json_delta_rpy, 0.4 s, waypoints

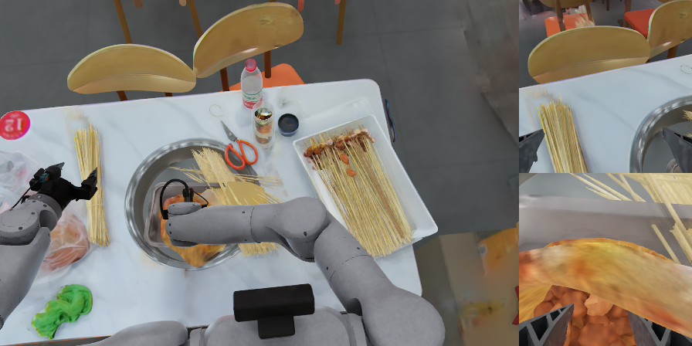R 400 191 2, 41 4 -91, -4 -100 -6, 36. L 457 430 233, 79 -20 -58, -25 -97 -2, 83. Camera 9 17 1285, 35 -2 -94, -10 -100 -1

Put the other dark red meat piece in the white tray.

{"right": {"position": {"x": 5.0, "y": 0.7, "z": -12.6}, "rotation": {"roll": 0.2, "pitch": 0.5, "yaw": -0.5}, "grip": 0.45}}
